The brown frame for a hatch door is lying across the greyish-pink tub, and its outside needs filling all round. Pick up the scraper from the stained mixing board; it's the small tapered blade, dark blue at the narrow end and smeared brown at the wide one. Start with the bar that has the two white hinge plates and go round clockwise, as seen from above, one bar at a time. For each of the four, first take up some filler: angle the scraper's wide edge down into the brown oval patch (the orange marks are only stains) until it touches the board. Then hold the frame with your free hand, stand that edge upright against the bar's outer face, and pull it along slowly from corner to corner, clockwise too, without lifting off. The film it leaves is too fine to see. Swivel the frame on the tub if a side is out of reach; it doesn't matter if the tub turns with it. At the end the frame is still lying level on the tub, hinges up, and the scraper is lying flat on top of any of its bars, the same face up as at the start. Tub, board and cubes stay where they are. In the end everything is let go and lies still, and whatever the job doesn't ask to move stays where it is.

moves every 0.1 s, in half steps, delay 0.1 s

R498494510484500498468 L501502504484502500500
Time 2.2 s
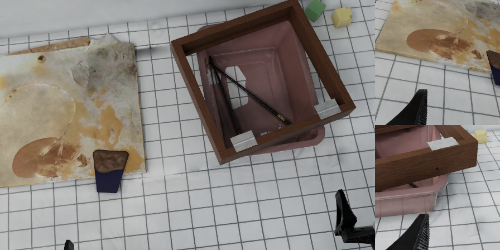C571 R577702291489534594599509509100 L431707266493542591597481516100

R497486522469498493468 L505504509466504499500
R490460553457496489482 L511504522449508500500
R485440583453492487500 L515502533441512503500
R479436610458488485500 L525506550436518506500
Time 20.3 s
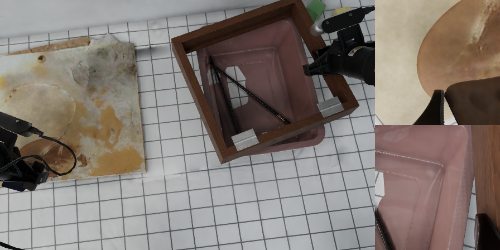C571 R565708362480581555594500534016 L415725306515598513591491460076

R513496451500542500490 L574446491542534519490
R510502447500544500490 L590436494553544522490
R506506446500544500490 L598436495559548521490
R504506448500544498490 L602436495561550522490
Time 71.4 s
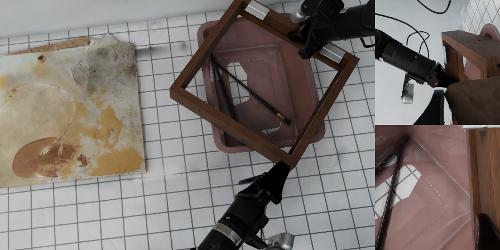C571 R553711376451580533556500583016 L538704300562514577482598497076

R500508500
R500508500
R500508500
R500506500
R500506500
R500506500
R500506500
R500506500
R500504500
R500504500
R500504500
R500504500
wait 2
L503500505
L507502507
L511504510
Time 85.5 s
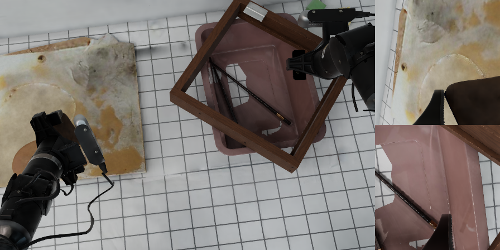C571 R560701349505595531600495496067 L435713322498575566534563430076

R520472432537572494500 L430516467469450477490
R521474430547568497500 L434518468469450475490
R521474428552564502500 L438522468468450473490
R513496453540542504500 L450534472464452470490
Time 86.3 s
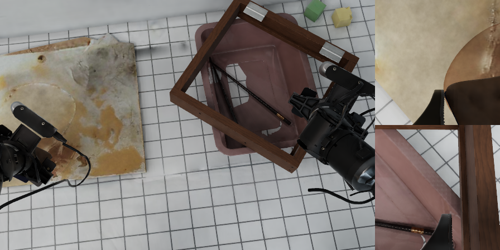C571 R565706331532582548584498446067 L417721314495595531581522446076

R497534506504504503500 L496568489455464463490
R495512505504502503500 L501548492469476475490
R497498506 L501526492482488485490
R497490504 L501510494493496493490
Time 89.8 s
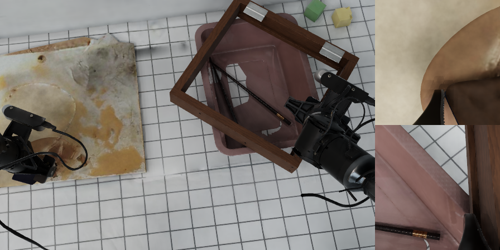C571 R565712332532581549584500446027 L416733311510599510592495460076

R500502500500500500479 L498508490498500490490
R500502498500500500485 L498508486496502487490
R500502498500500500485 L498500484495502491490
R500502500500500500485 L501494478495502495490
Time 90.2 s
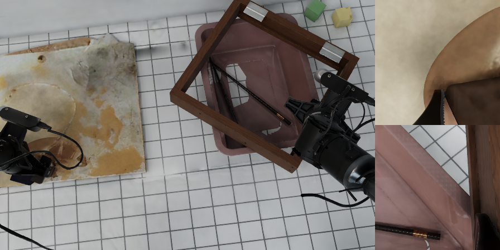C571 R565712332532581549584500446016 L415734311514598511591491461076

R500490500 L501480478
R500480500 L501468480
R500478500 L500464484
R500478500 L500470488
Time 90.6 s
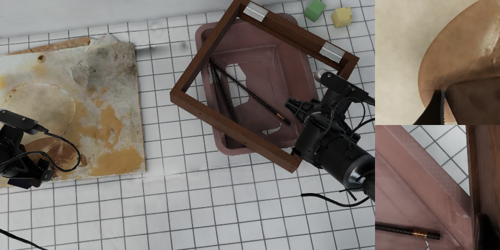C571 R565711332532581549584499446016 L416731308516598509591489461076

R498478500 L498474490
R498478502 L497476491
R498476502 L495474493
R497476504 L495474495
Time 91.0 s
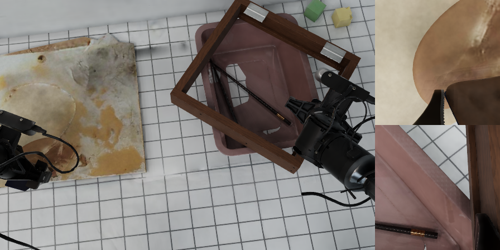C571 R565710331532581548584499446016 L416728307516598508591488460076

R497478504 L496478497
R497480506503502505490 L496484497
R497480506505502505490 L496488499
R497480506506502503490 L496490499
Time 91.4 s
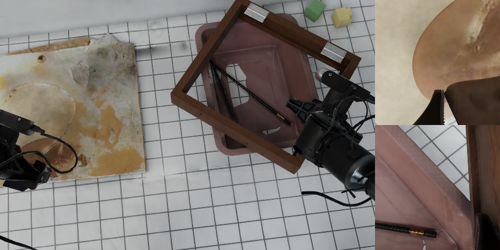C571 R565710331533582547584498446016 L416726306516598508591488460076

R495482505 L496490499
R495486507505500505490 L496492499
R495488507505500505490 L496492499
R493490507505500505490 L498496500
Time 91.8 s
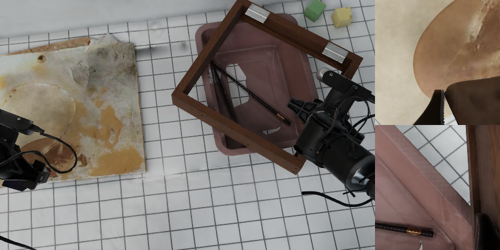C571 R566709331534582547584497446016 L416726306516598508591488460076

R493492507505500505490
R493492507505502505490
R493494507505502505490
R493494507503502505490
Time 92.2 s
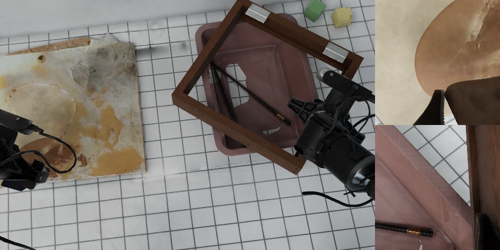C571 R566708331533581547584497445016 L415725306516598508591489460076

R501490522504484503490 L516488498512506504490
R506488537504468503490 L531474497521514507490
R509490548502456500490 L547464495531522511490
R508496552502452500490 L561458499538530514490
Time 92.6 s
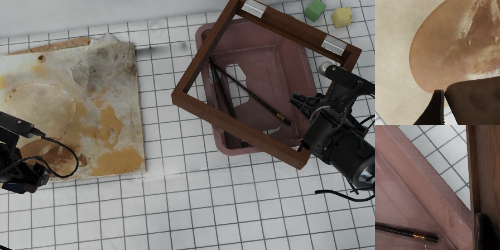C571 R566707334528581551588499453016 L417722305514598513590493457076

R506502552500450500490 L569456498542532515490
R502502553500450500490 L569456498545532513490
R495500556502450500490 L569458498545532513490
R489500561504452503490 L569460500543532513490
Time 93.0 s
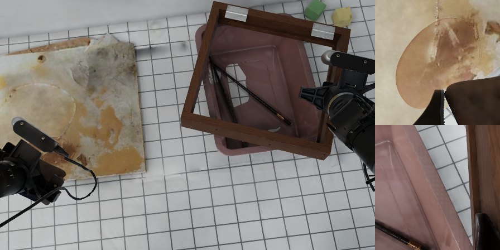C571 R569706343514582556598497480016 L429713303510593535579514441076

R484502562503452505490 L573462499543534513490
R482504562503452505490 L573464499543534513490
R480502564503454507490 L575468497543534513490
R476502563505454507490 L577470498541534510490
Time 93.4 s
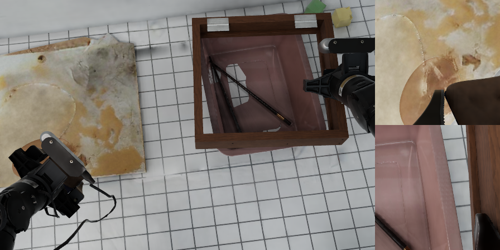C571 R568706351498582557600496508016 L441707302512584552564533431076

R474500563505456507490 L581474496539536510490
R474500563505458507490 L584476495539538510490
R473502559503458507490 L588480493539538510490
R472508550499458506490 L590484494537540510490
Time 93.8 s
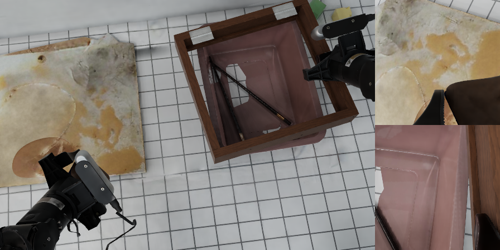C571 R565705361483581557594496534016 L455703300521573565546551427076

R467512544495458505490 L594484492535540507490
R463514541495458505490 L595486490537540510490
R458514536493458507490 L599486489537540510490
R454514533493456509490 L601486489537538510490
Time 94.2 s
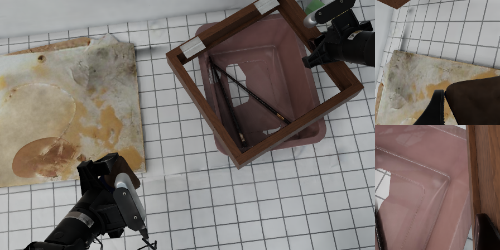C571 R560705370471581552582493557016 L471701298534562570525566429076

R451514527491456509490 L605488488537538510490
R448512522491456509490 L607492488537538510490
R445514518489454508490 L609492486537534510490
R441514515488454510490 L611490487539534510490
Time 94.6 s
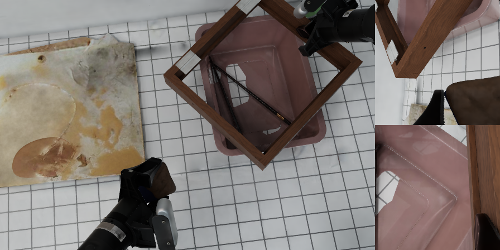C571 R556705376462581544568492573016 L487699295547552571509578438076

R453516501488468512490 L614488485543532511490
R465516489488482512490 L613484487543528507490
R472514482486492512490 L616484494546524505490
R474512482488496512490 L616486497546520505490
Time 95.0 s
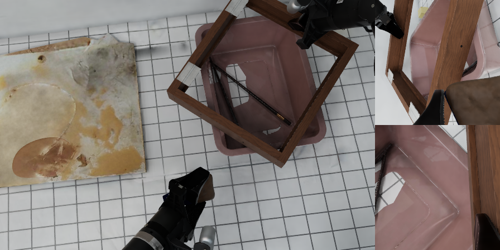C571 R552705380456582538556492582016 L506699292559541570492589455076

R476526482488496512490 L613496513547512507490
R479542481486498512490 L611506525549506508490
R493548483488498510490 L603518542549498508490
R509552483491498509490 L593526551549494508490
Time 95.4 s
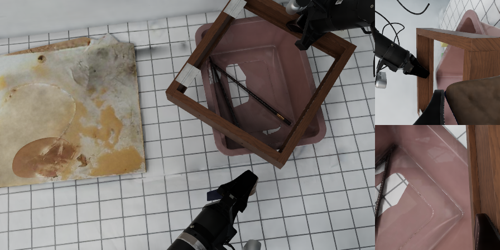C571 R551707379455581536556494583016 L525700294564527572484596478076

R508538489493498507490 L559516537536494503490
R505528493495496505490 L525504520522494501490
R501520494498494502490 L505494507510496498490
R501520494 L502492502507498497490
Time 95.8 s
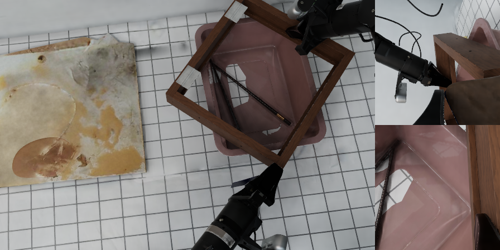C571 R552710378453581535557498582016 L535704299562517577480598494076

R503520494 L500494500507498497490
R501520494 L500496500507498497490
R501518494
R501514494
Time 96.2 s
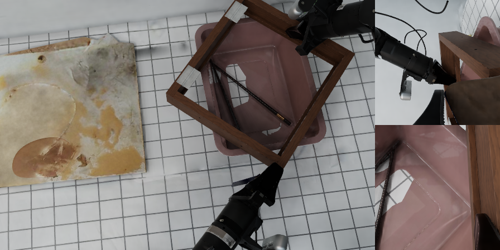C571 R552711378452581534557499582016 L535703299561515578482598496076

R499512494
R499508496
R499508496
R501506496
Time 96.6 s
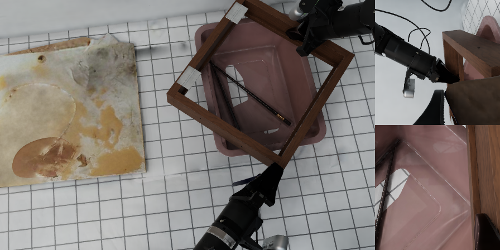C571 R552711378451580534557500582016 L535703299561514578482598497076

R500506498
R500506498
R500506498
R500504498
R500504498
R500504498
R500504500
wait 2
L501502506
L502504510500502502490
L504504515
L505502519500504502490
L507500517
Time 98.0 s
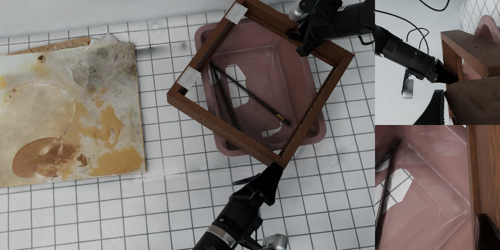C571 R552711378451580534556500583016 L535704300561514578481598497076

L508502511
L509502507
L509502507
L509500507
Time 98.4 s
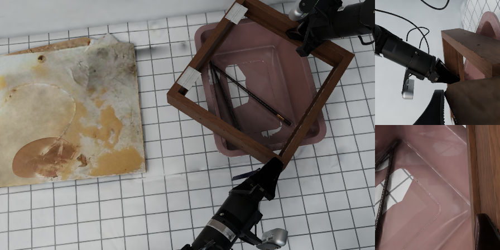C571 R552711378451580534556500583016 L535704302562514578481598498076

L509500507
L507502507
L507502507
L507502509
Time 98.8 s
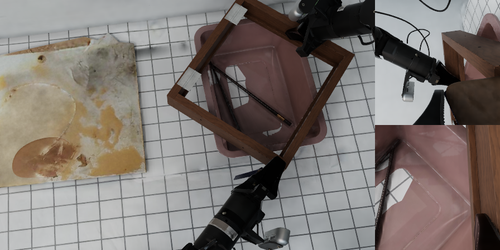C571 R552711377451580533556500583016 L536704302562514577481598498076

L507500509
L500500500500500500490
hold
hold
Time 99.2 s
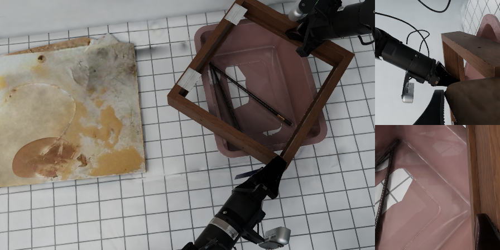C571 R552711377450580533555500583016 L537704302562514577481598498076

hold
L495496507
L492492511498502500490
L485492516
L479492519
L472492524
L472490526
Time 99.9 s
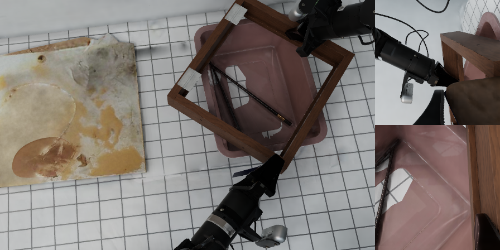C571 R552711377450580533555500583016 L535704304563515576480598497076

L472490526
L470488526
L467488527
L467486527
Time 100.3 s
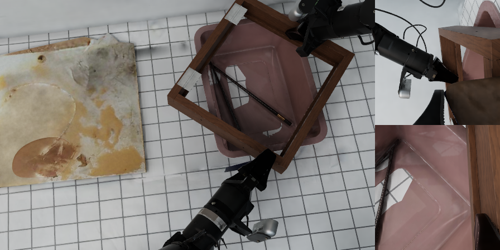C571 R552711378451580533555500583016 L532704306564515575480598497076

L471486530
L471486530
L469486532
L463486533
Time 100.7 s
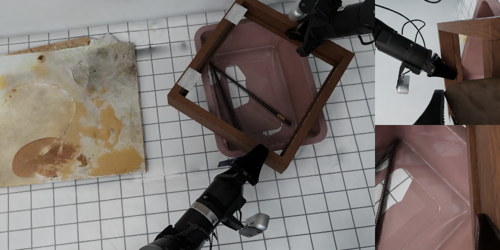C571 R552711378451580534556499583016 L528704308565516574480598497076

L461486532502494498490
L462486537502494498490
L465484533
L465484531
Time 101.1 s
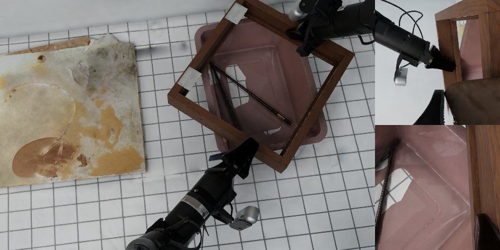C571 R552711378451580534556499583016 L525705311565516575479598497076

L460484534501494496490
L461484532501494496490
L461484530501494496490
L461484530501496496490
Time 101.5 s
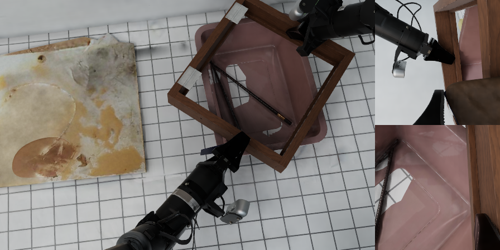C571 R552711378451580534556499583016 L520705314564517575478598497076

L465484533501496496490
L467484531
L467484529501496496490
L463484531501494496490
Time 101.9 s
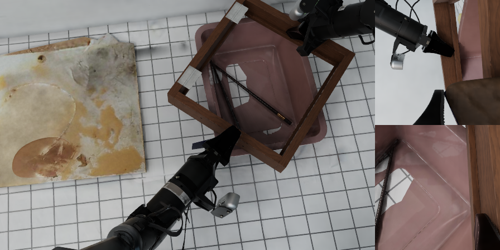C571 R552711378451580534556499583016 L517704317565517574478598497076

L461484532501494496490
L461484532501494496490
L461484530501494496490
L465484529501496496490
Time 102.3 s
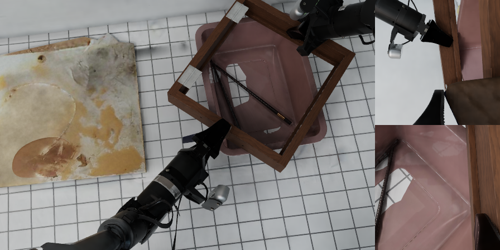C571 R552711378451580534557499582016 L512704320564517575479598496076

L469484530
L471484528
L477484529
L477484529
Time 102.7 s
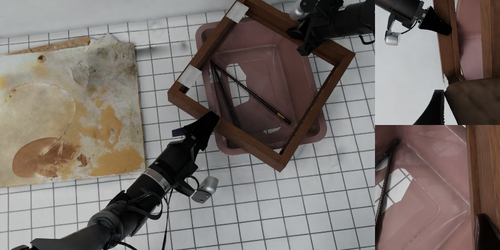C571 R552711378451580535557499582016 L507704324563517576479598496076

L475484531
L469486534
L465486533503496496490
L464488535503494496490
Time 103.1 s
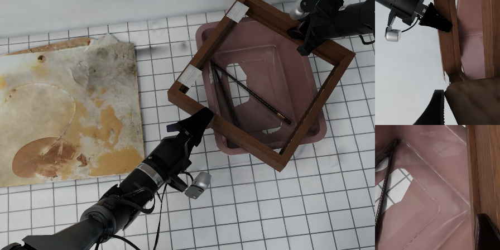C571 R553711378451580535557499582016 L504704326564516575479598496076

L467488531501496496490
L469488530
L469488530
L469490528
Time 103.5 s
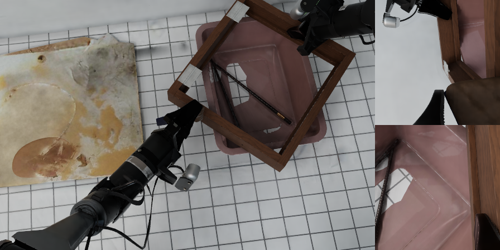C571 R553711378451580535557499582016 L499704330564516575480598496076

L471492528
L473492530
L473492530
L471492530
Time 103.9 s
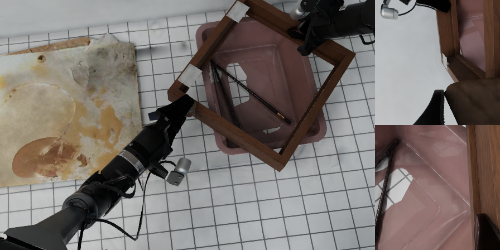C571 R553711378451580535557499582016 L496704332565516574480598496076

L465492533502494498490
L461492532502494498490
L463492533502494498490
L465490529
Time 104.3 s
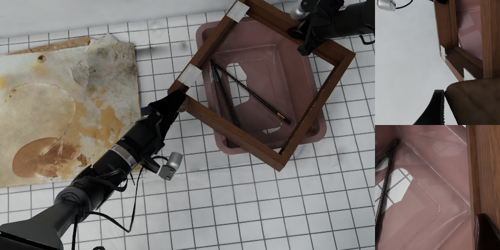C571 R553711378451580535557499582016 L491704335563516576479598496076

L470490526
L470490526
L472492526
L469492528
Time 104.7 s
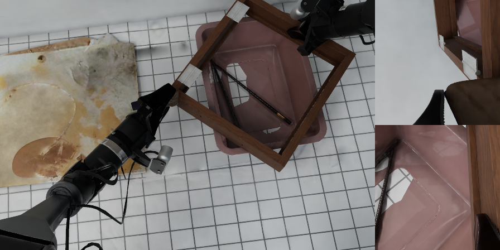C571 R553711378451580535557499582016 L487704338563516576480598496076

L471492530
L469490530
L470488522
L465490515
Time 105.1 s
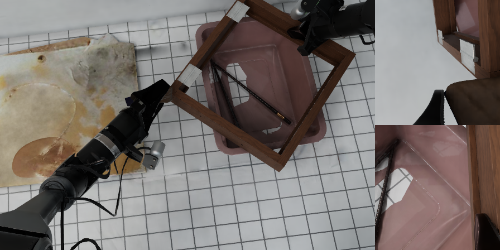C571 R553711378451580535557499582016 L484705340564516575480598496076

L468490509
L477492507
R506500503500506502490 L479492503
R507500505500506502490 L479494503
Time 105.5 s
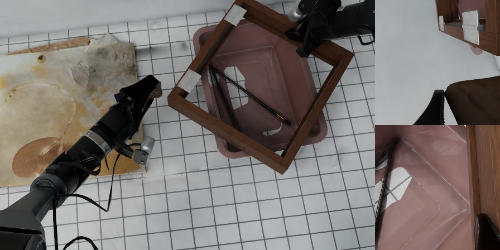C571 R551711377450580533554499584016 L479704342562515577480598496076

R507500505500506502490 L481494507
R507500505500506502490 L484494510
R507500505500506502490 L488494510
R507500505500506502490 L488494512
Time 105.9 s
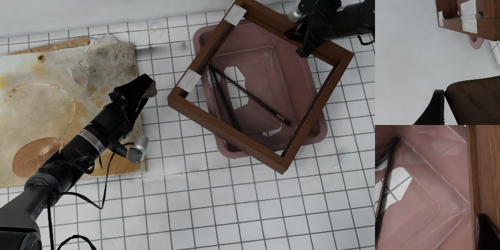C571 R551711377450580533554499584016 L477704342562515577480598496076

R506500503 L488496512
R504500503 L490496511
L497496510
L500496510
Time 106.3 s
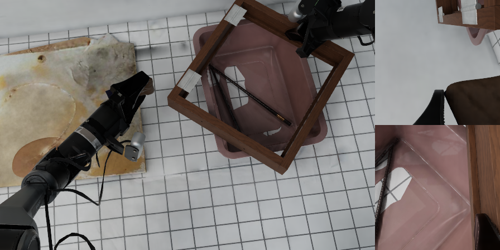C571 R551711377450580533555499584016 L475704344562515577481598496076

L502496510
L500500500
L500500500
hold
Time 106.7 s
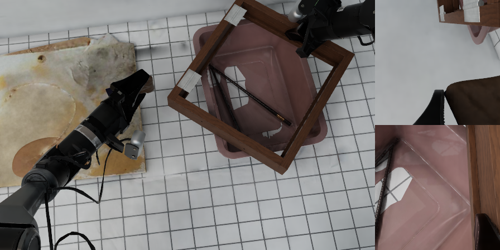C571 R551711377450580533555499584016 L476704344562515577481598497076

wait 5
R502500500500502500540 L492464489493492493490
R502500500500502500540 L483426477488482484490
R500482502500502500540 L500394462477476468490
R497456508504502501524 L519382452468472457490
R497434506506502501509 L572422450455482451490
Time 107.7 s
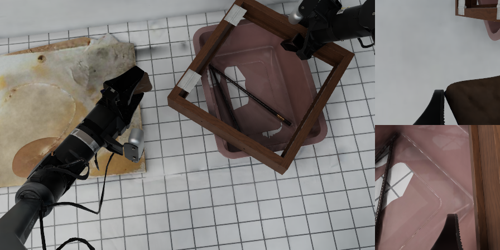C571 R552713377451581532556500583062 L475691340557514581491599489076

R495420503506502501500 L614464455445494451490
R494408499508502501500 L642498457438500454490
R494402499510504502500 L652502460438502456490
R503406490510504502500 L653498463440500456490
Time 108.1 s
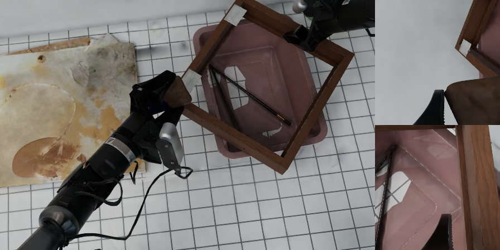C571 R553704377453581535558499581067 L495685332559523577517590461076

R513414484510502502500 L653498465438498456490
R528428474512502500500 L655506463435494460490
R543442470512502500500 L655508463433492461490
R550454465512502498500 L655508463431490463490
